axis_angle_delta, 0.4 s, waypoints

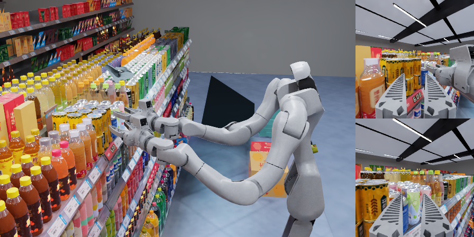R 654 -106 127, 86 -52 0, -52 -86 -1, 65. L 599 83 125, 76 -65 0, -65 -76 0, 65. Base. Camera 54 1575 733, 17 -92 -34, -98 -18 0

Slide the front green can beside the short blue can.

right position: -1.4 0.7 0.0; rotation: 0.06 0.03 1.00 1.7; gripper: 6.6
left position: 0.0 0.0 0.0; rotation: 0.73 0.51 0.46 0.2; gripper: 6.6
base: 0.0 0.0 0.0
